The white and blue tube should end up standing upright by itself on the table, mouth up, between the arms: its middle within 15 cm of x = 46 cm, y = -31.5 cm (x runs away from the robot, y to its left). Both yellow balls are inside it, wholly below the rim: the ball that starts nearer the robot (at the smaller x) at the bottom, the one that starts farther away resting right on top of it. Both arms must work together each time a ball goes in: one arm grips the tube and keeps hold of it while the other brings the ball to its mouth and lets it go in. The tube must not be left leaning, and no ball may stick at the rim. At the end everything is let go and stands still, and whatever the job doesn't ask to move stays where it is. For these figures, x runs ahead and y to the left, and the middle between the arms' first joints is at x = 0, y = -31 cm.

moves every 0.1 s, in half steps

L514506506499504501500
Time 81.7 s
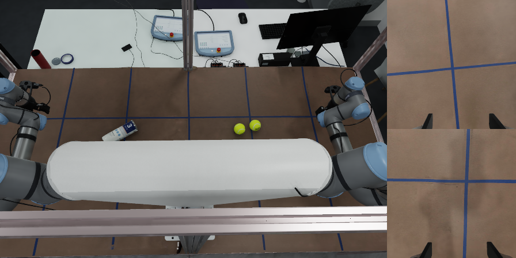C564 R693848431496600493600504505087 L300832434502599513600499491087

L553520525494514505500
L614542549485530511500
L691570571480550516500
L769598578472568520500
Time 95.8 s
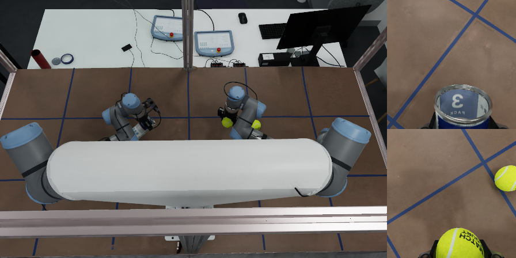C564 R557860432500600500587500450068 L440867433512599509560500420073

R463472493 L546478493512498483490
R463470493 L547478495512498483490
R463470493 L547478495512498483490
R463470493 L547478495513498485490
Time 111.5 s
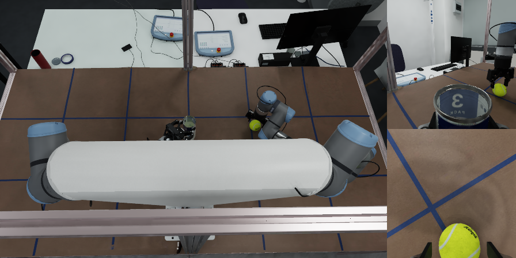C564 R604885441501600500587499450087 L504852427568523569571500430073

R500538500
R499528499
R499518499
R499510499
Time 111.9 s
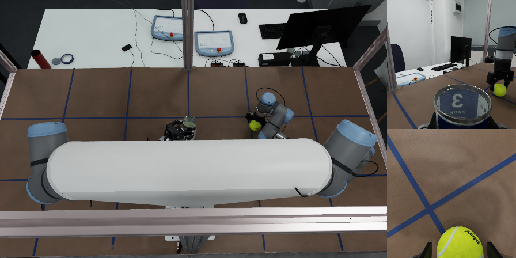C564 R604889441501600500587499450087 L504852427568523569571500430073

R500506500
hold
hold
R500500500500500500460
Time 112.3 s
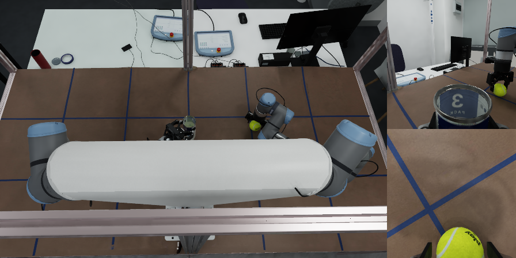C564 R604889441501600500587499450087 L504852427568523569571500430073

R500500500500500500460
R500498500500500500460
hold
R500498500500500500460
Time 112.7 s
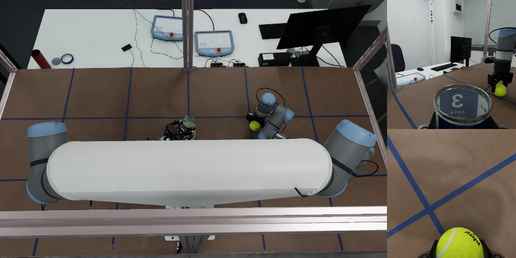C564 R604889441501600500587499450068 L504852427568523569571500430073

R500498500500500500460
R500498500500500500460
R500498500500500500460
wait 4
R500488500
R500476500
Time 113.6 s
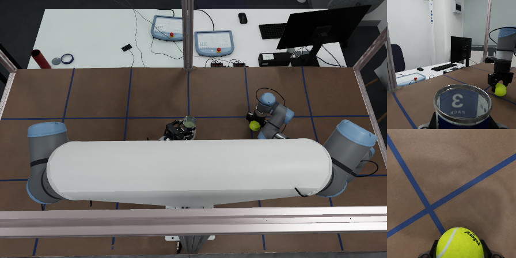C564 R604889441501600500587499450068 L504852427568523569571500430073

R500466500
R500460500
R501456501
R501454501
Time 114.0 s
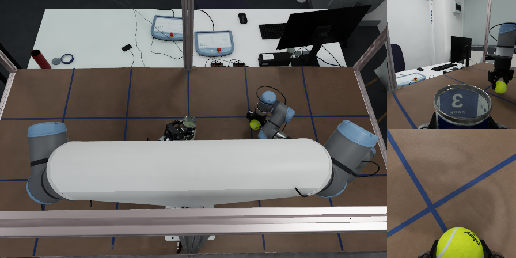C564 R604884441501600500587499450068 L504852427568523569571500430073

R501464501
R501474499
R501486499
R501492499
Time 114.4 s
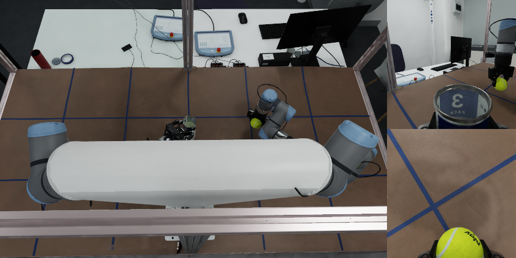C564 R604881441501600500587499450068 L504852427568523569571500430073

hold
hold
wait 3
R481496504
R433482510
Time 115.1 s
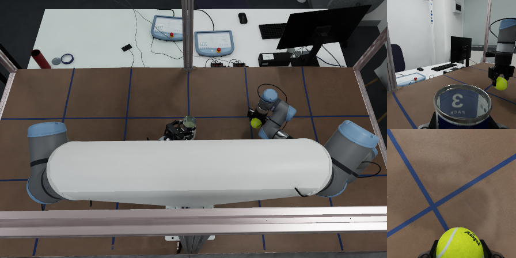C564 R604880441501600500587499450068 L504852427568523569571500430073

R363456518
R281424517
R307432513
R255404504
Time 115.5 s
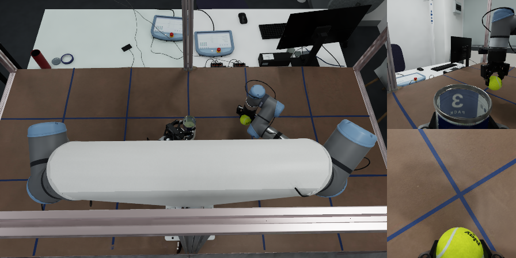C564 R584873444501600500587499450068 L504852427568523569571500430073

R315424497
R264392481
R320414482
R272378463
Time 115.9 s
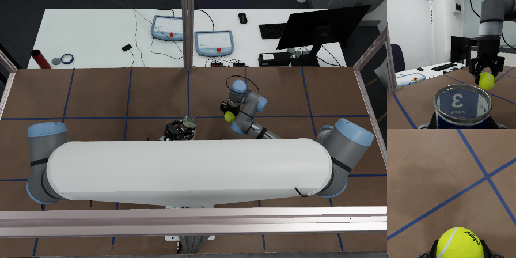C564 R559862443501600500587499450068 L504852427568523569571500430073

R324404467
R288370446
R273344427
R316370437
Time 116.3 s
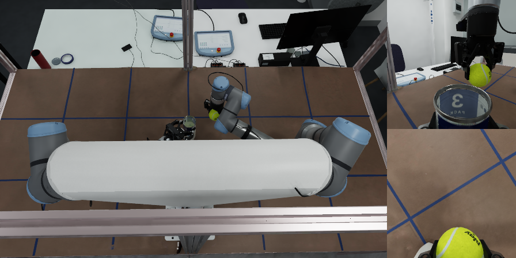C564 R535847437501600500587499450068 L504852427568523569571500430073

R319358425
R344368426
R374388435
R411418451
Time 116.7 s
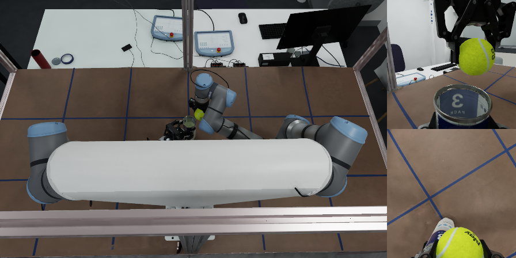C564 R516832429501600500587499450068 L504852427568523569571500430073

R446450468
R470474482
R485488490
R490494493
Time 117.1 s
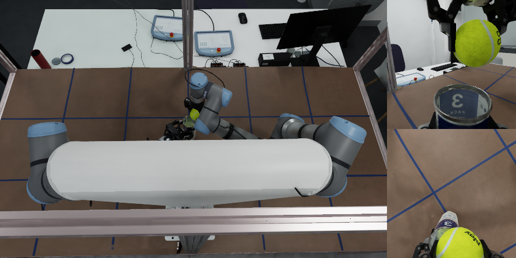C564 R511827427501600500587499450068 L504852427568523569571500430073

R493496496
R494498497
hold
hold
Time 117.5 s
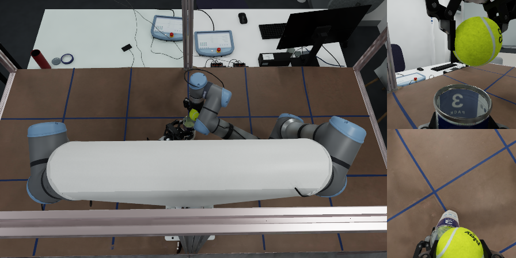C564 R510827426501600500587499450068 L504852427568523569571500430073

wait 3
R492508500
R482514498
R472518496
R465522494
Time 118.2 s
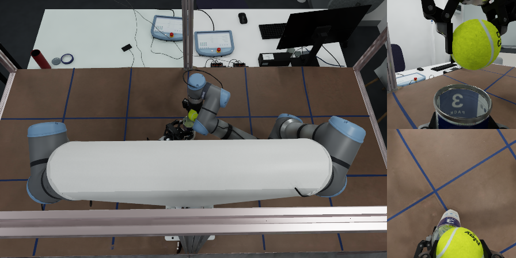C564 R508828426501600500587499450068 L504852427568523569571500430073

R462526494
R462528494
R468534495
R473538498
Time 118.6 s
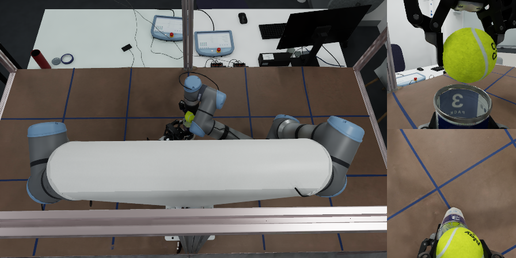C564 R504832425501600500587499450068 L504852427568523569571500430073

R479540498
R485532498
R490532498
R496532498
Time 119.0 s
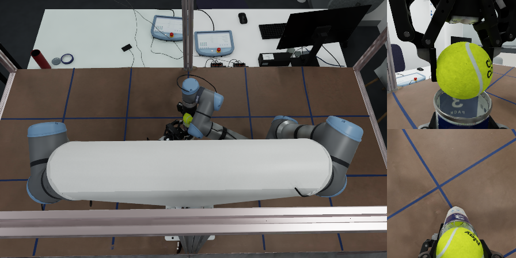C564 R502835425500600500587500450068 L504852427568523569571500430073

R500532500
R503526500
R503518500
R503510500
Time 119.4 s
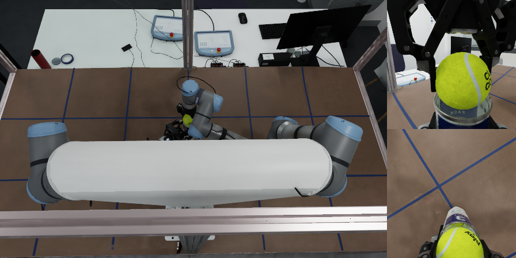C564 R501838425500600500587500450068 L504852427568523569571500430073

R503506500
R503504500500500500519
R503504500500500500519
R501502501500500500519
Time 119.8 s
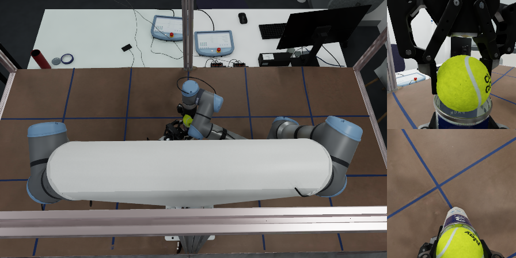C564 R502839425500600500587500450068 L504852427568523569571500430073

R500500500500500500519
R500486500500500500519
R500474500
R500462500
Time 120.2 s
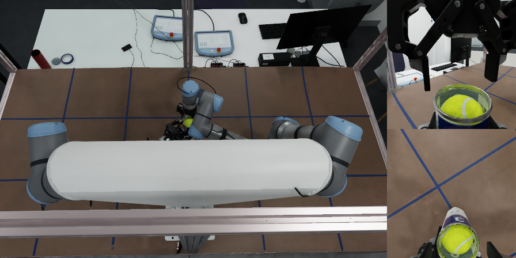C564 R502839425501600500587499450087 L504852427568523569571500430073

R497450500
R497446503
R497444503
R497456503
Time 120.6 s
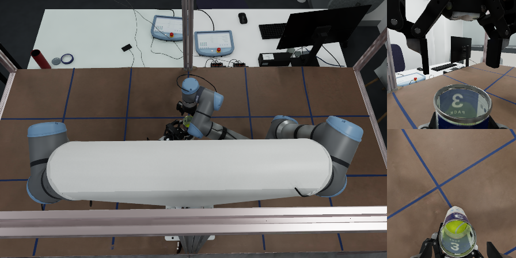C564 R502834425501600500587499450087 L504852427568523569571500430073

R499468501
R499478501
R499486501
R499490501
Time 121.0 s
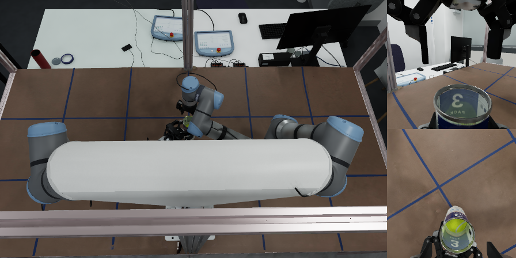C564 R502831425501600500587499450087 L504852427568523569571500430073

R499492501
R499492501
R499494501
hold
